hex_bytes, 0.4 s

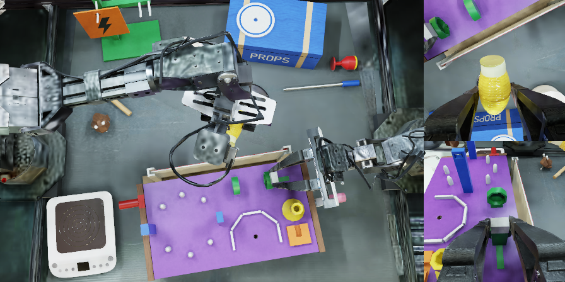R 120 771 91, -92 35 -16, -16 2 99, 22. L 32 707 187, 5 99 -14, -96 8 27, 38. Camera 949, -1 98 21, 100 1 0

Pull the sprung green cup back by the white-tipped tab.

800800800800800800B9A8FE6FD80F82283DBA8FFF
